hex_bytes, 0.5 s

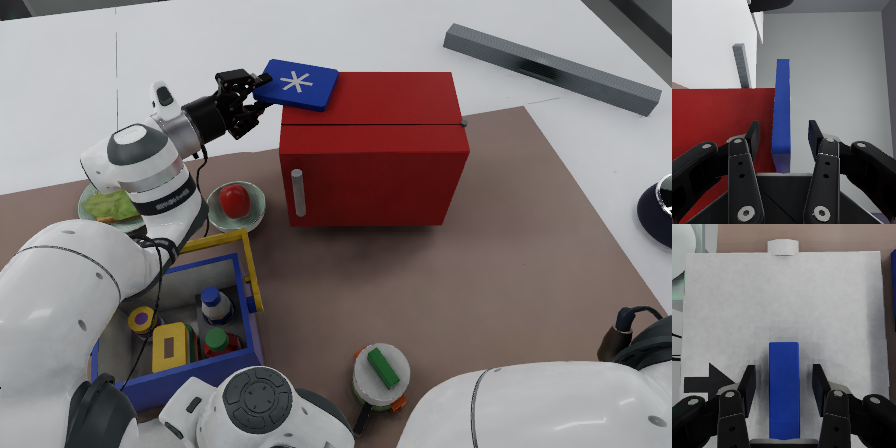R -206 786 61, -37 92 -11, -26 0 96, 50. L -129 546 670, 77 2 64, 3 -100 1, 51. Camera 834, 0 83 55, 100 0 0

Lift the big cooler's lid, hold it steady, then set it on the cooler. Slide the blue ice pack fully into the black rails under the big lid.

8007FB7FF7FD7F1801E248018078038088087FDE24
